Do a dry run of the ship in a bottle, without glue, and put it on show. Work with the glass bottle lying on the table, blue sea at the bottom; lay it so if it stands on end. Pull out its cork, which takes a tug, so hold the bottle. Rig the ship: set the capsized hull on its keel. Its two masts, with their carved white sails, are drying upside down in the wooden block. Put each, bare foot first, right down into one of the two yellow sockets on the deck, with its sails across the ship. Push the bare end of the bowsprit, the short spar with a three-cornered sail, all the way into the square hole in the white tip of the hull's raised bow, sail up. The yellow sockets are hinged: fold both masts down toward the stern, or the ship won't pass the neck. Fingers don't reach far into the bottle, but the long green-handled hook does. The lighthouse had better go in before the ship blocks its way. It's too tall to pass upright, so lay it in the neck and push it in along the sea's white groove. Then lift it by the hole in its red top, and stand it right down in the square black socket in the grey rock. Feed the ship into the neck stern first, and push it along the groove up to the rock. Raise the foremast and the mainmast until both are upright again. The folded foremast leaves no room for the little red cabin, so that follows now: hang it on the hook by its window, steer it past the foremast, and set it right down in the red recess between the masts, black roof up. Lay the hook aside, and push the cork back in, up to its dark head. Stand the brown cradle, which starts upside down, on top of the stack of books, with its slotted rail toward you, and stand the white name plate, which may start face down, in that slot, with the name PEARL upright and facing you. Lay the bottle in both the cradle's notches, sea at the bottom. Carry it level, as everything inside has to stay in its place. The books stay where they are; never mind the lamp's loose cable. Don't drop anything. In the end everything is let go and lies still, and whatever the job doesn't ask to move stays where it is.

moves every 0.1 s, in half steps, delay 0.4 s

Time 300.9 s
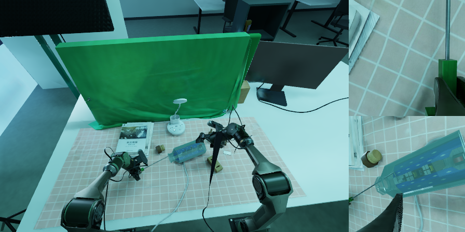C549 R539689359450584522586551500099 L446715330516598514553503415014

L461508490496508496490
L459506482494504495490
L460506476494502495490
L463506470494504495490
L463506468495504493490
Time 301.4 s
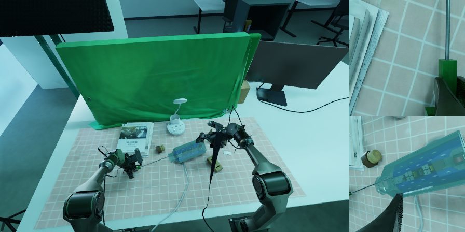C549 R539689359450584522586551500099 L439717334520597513541504409014

L463502468495502493490
L463502468495502493490
L466502473496502496490
L468502477
L472518481498500498490
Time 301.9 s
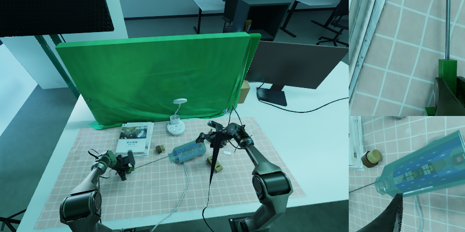C549 R539689359450584522586551500099 L430717331521597514541504409014

L473536484
L477550484
L479558484
L490552483494498495490
L497542484493498493490
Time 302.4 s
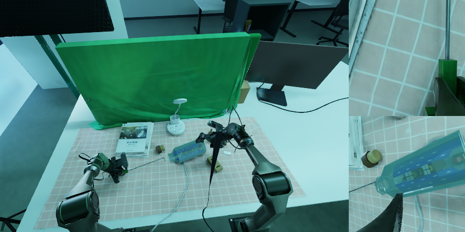C549 R539689359450584522586551500099 L422718328521597514541504409014

L503526486495498493490
L503518488494500495490
L503512490496500496514
L503512492
L503512490494500495496
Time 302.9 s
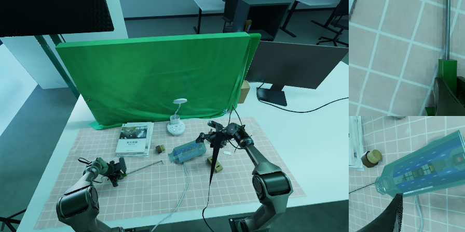C549 R539689359450584522586551500099 L418726326521597514542504409014

L503512490494500495487
L503510490494500497493
L503506492
L503506494
L503506494
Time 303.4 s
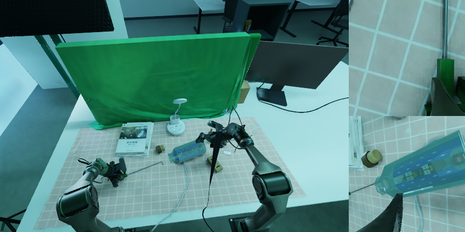C549 R539689359450584522586551500099 L419727326522597514542503409017

L503506494498500498506
L503504494498500498506
L502502496
L500494504
L500494504
L500494504
L500494504502500500515
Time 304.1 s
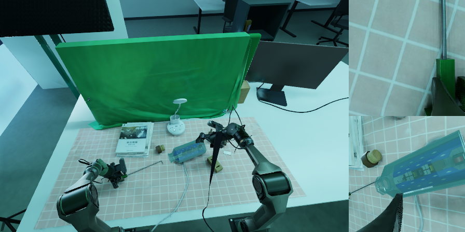C549 R539689359450584522586551500099 L419728325523597512542501409019

L500494502502500502515
L500496502502500502508
L500496502
hold
hold
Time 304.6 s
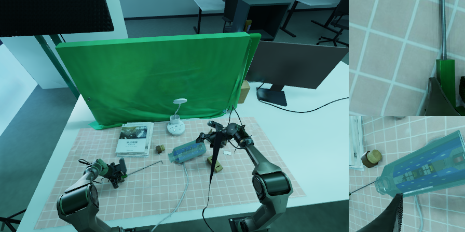C549 R539689359450584522586551500099 L419728325524596512542501409030

L497476492496500500500
L493454483492502497500
L485438489496500500500
L476434500502500502500
L480454504
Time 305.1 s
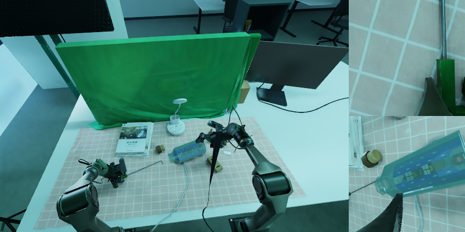C549 R539689359450584522586551500099 L419728325523596512542501409034

L488476503
L494492501
L496496504
L496496504
L496496504
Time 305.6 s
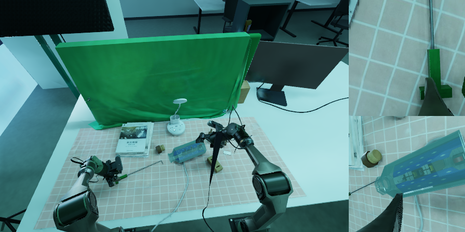C549 R539689359450584522586551500099 L417718324524596512542501409034

L496496502
hold
hold
hold
hold
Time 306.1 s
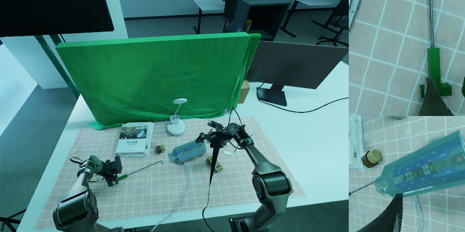C549 R539689359450584522586551500099 L416717324523597512542501409034

R481500492501508508500 L514490525502498498524
R461498482503514514500 L526480551502498498524
R450498477504518520500 L534476565502498498512
R448492479506522523500 L544478566500500496517
R454492480508524523500 L550480565501500494517
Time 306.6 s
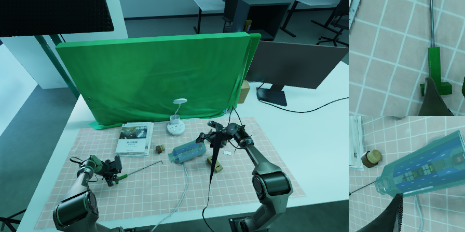C549 R539689359450584522586552499099 L416717324523597512542501409040

R461494482506524521500 L549482557501500494509
R474498482505526516500 L555484555501498494500
R482504480503528516500 L563486556499498494500
R488504481501528514500 L563490554499498494500
R490506483501530514500 L567496554499498492500
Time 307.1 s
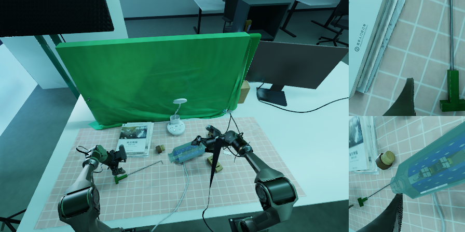C549 R531690354443577529578562490099 L422711337524596515543504410073

R491508487501532512500 L571500555501498492500
R493508489501530512500 L570504551501498492500
R493510493499530512500 L574508551501498492500
R492510495499530512500 L575512553501498492500
R492510497499530510500 L572516551501498492500
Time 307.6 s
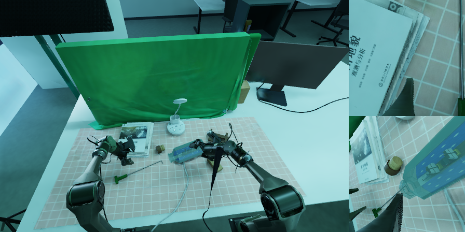C549 R527691350442571539569569476099 L433707349526595517544504410074

R494512501499530510500 L576520547503498490500
R493512505499532510500 L580524545503498490500
R493512505499530508500 L578522543503498490500
R493514507497530508500 L579522539503498492500
R495516510497528506500 L571520533503498492500
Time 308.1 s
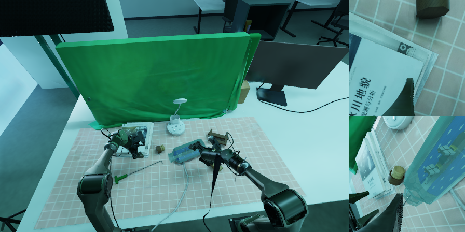C549 R525695349446568549558573462099 L446708359529594517545502410074

R497518510498524504500 L566520528503498492500
R499518508498520504500 L556518525503496492500
R500514504498516502500 L544514522503496494500
R500520504496520502500 L531508517502498496500
R500524504496524502500 L521506512
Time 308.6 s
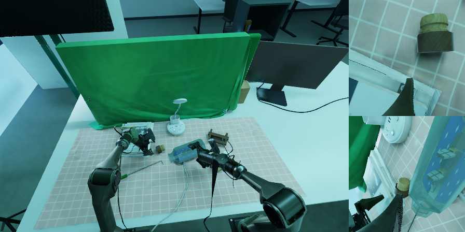C549 R523696351452566558545575452099 L460712365532593517544500410074

R502526504496528502500 L513504509
R504520502498520500500 L511506507
R506518503498520500500 L511506507
R508520501498522500500 L511506507
R508522501498524502500 L510504505
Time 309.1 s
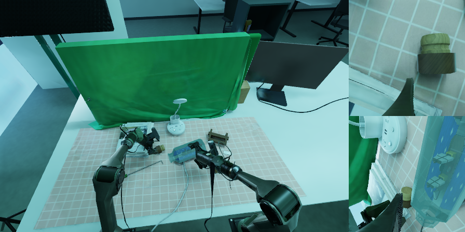C549 R522699353459566563536575445099 L465714367534593517545500411074

R508522499498522500500 L508500505
R506516499500516500500 L504500502
R504510496500506498500
R506508497
R504506496
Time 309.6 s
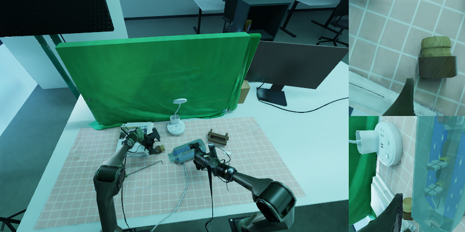C549 R523702354467566567526575439099 L466715368534592517545500411074

R504506496
R502506496
R504504498
hold
hold
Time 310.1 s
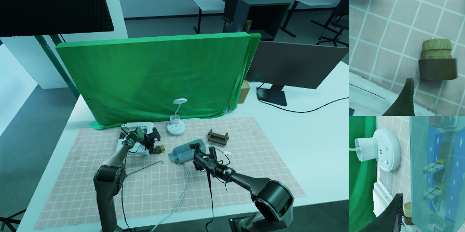C549 R523703354470566568522575437099 L466714368535592518546500411074

hold
hold
hold
hold
R495514516498502498500 L506522503
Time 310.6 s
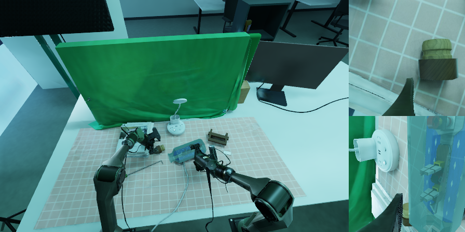C549 R523704354470567568523575437099 L466714368535592518546500411074

R491526529496502496500 L512544505498500498500
R486532539497502494500 L515556507498500498490
R484530543497502494500 L518556506498500498490
R486528541 L512536503500500498492
R490524539496504500500 L508516503
R493522537 L502504500502502500494
R495524536 L500502500502502500495
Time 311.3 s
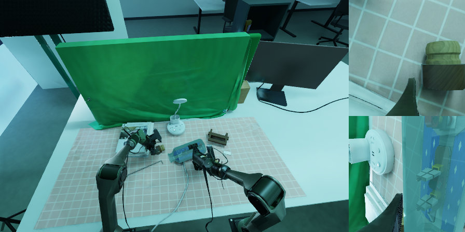C549 R521709357472569567526572436099 L468721369535592518547499412067

R496516524 L500502498502502500477
R497504514 L500500498500502500480
R499498508 L500500498500502500488
R501496506 L500500498500502500489
R499498506 L500500498500502500489
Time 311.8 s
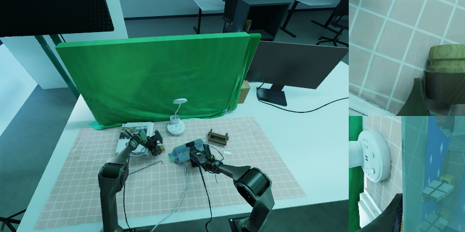C549 R519715363475571566526570434099 L469724369536592518547499412054

R499496506
R499496506
R500496504
hold
hold
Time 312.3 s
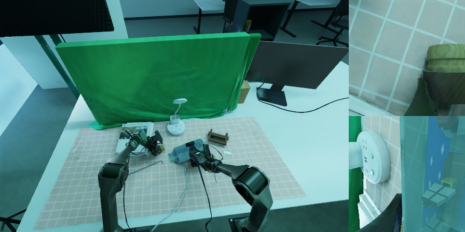C549 R519716364475571566526570434099 L469724369536591518546500411050

R500500500500500500480 L498476498
R500500500500500500480 L498452496498498502490
R500500498500500500488 L503450470500500500490
R500500498500500500488 L507452446504502498490
R500500500500500500488 L507466442506504499490
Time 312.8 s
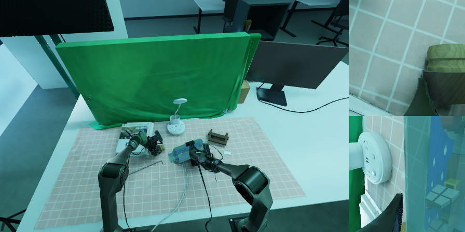C549 R519715365474571566525570434095 L469724369536591518546500411050

L508484436506504499490
L506492438506504499490
L503494440506504497490
L504492458508502497490
L509492469508500499490
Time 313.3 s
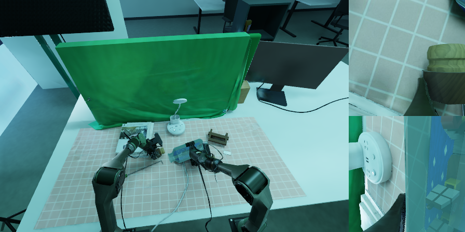C549 R519715365474571566525570434092 L470719359537592515544497410050

L514492477508500499490
L516494479506500501490
L513494485
L509492493
L510490503506498499490
